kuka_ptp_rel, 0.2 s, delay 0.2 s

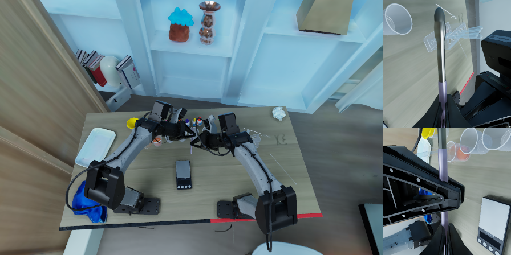R joints 19 73 54 -37 -49 30, 238 -14 194, 9 83 -55, 13 -56 -82, 5. L joints -20 83 61 -33 50 -31, 279 -6 195, 9 -84 -53, -14 -54 83, 5. Camera -105 -13 987, 47 1 -88, 4 -100 1

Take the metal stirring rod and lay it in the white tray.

R: PTP_REL {A1 -2.07, A2 -0.28, A3 1.14, A4 -3.44, A5 -1.73, A6 -3.29}
R: GRIP(27.5)
L: PTP_REL {A1 0.25, A2 0.13, A3 0.22, A4 -0.52, A5 -0.04, A6 0.42}
L: GRIP(0.0)
